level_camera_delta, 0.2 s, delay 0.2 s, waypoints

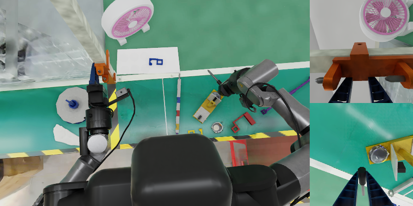R 290 1086 262, -11 98 14, -79 -1 -61, 15. L -218 911 285, -8 0 100, 0 100 0, 28. Camera 1147, 0 99 17, 100 0 0

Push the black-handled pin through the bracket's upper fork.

R500474502501500499485 L500499499500500500472
